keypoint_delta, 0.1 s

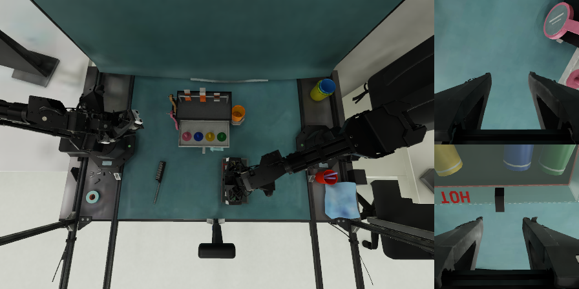R 46 652 0, -20 98 -1, -2 -2 -100, 35. L -283 589 180, 26 94 20, 87 -32 38, 34. Camera 783, 1 98 21, 100 -1 0

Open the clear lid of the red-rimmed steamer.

R498523502506501498505503507 L500500500
